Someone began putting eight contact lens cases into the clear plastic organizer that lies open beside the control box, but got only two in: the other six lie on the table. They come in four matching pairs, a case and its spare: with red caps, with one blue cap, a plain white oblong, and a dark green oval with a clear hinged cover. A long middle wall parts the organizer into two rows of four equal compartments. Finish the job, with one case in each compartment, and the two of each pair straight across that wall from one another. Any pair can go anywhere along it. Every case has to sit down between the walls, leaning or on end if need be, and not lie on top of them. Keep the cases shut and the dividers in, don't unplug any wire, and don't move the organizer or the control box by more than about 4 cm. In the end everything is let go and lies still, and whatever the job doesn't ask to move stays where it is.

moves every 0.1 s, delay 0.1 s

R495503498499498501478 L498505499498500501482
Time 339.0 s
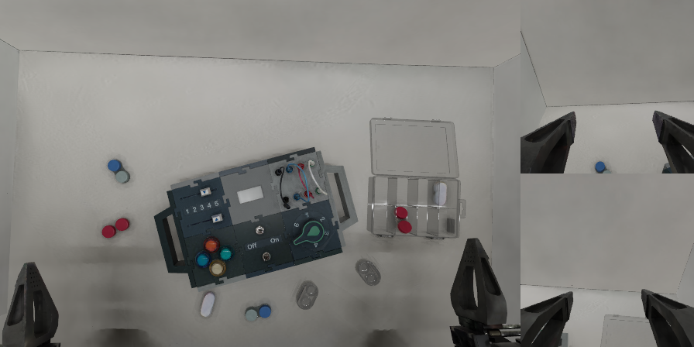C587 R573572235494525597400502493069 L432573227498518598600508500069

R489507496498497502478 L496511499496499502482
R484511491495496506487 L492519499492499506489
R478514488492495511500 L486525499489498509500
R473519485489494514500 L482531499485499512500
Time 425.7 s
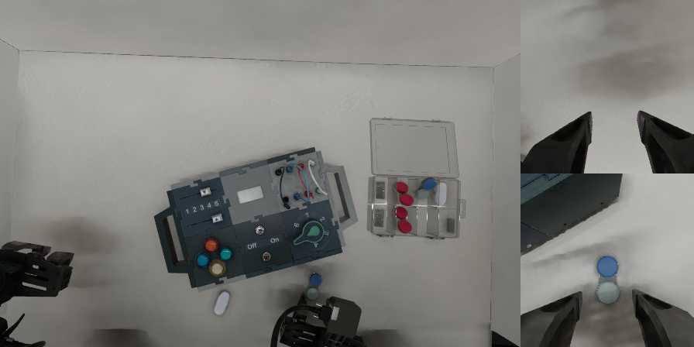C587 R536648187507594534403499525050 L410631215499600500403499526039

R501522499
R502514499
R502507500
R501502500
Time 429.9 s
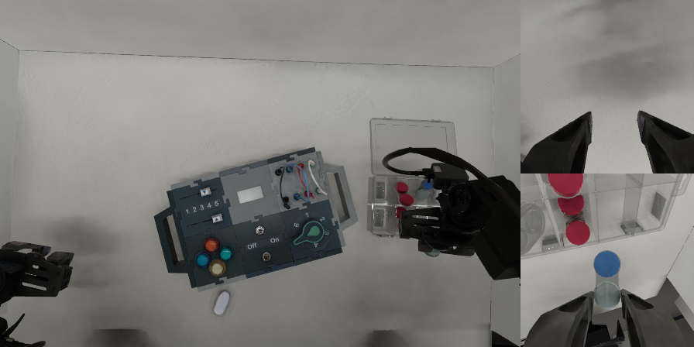C587 R590630218521583448404527504026 L410631215499600500403499526039

R511500515498502511490
R509500514499501510490
R509499514500500509490
R509499512501501508490
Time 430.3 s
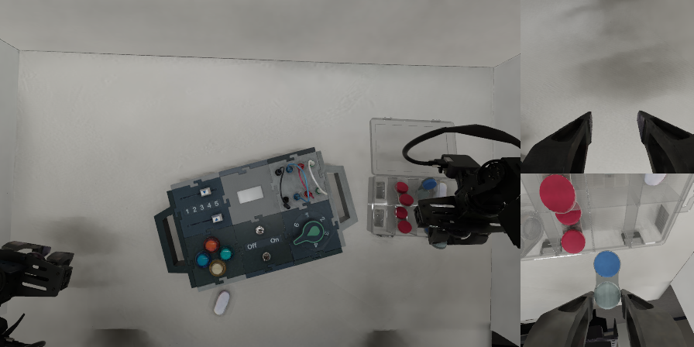C587 R594631221509582443401513503026 L410631215499600500403499526039

R508498511502501506490
R507498511502501505490
R506499511502500506490
R507499511502500507490
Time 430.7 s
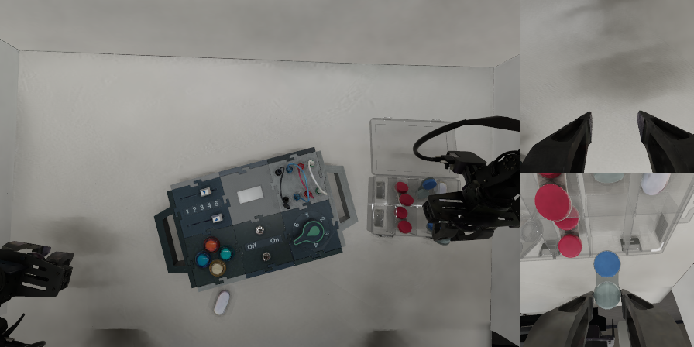C587 R596632223502581442400505503026 L410631215499600500403499526039

R505498510502501505490
R504497509502501502490
R502495508503501501490
R502495508503500501490
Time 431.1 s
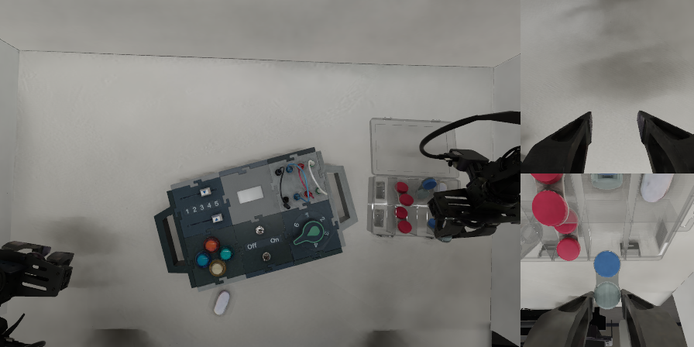C587 R597633224498580441400500504026 L410631215499600500403499526039

R501495507503500500490
R501495508504500500490
R501495506503500500490
R501495505
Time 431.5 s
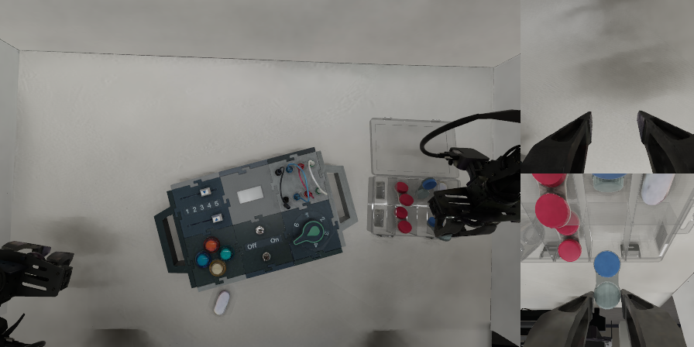C587 R597633225498581441400500503026 L410631215499600500403499526039

R501495504
R501497501
hold
hold
